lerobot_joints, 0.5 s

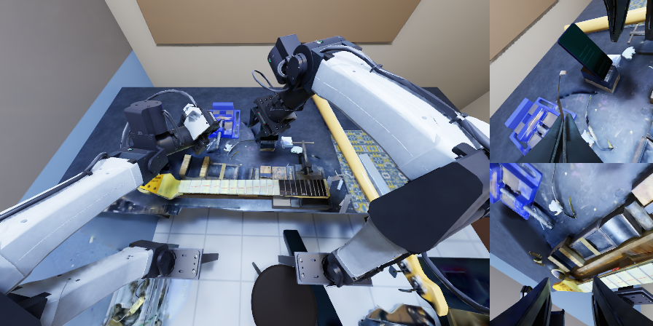R joints 24 106 105 -69 -24 81, 352 -17 212, 11 50 -86, -78 -50 -39, 37. L joints -7 74 42 8 35 40, 367 108 208, 67 -66 -34, -74 -55 -40, 3. Camera 35 0 570, 49 3 -87, 3 -100 -2
{"right_j1.pos": 24.0, "right_j2.pos": 106.4, "right_j3.pos": 104.6, "right_j4.pos": -68.8, "right_j5.pos": -24.0, "right_j6.pos": 81.2, "right_grip.pos": 37, "left_j1.pos": -7.2, "left_j2.pos": 74.3, "left_j3.pos": 42.1, "left_j4.pos": 7.5, "left_j5.pos": 34.5, "left_j6.pos": 39.8, "left_grip.pos": 3}

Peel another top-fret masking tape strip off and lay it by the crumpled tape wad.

{"right_j1.pos": 21.2, "right_j2.pos": 91.9, "right_j3.pos": 89.1, "right_j4.pos": -63.6, "right_j5.pos": -17.2, "right_j6.pos": 86.6, "right_grip.pos": 38, "left_j1.pos": 7.0, "left_j2.pos": 77.6, "left_j3.pos": 51.7, "left_j4.pos": -19.0, "left_j5.pos": 43.3, "left_j6.pos": 54.4, "left_grip.pos": 0}
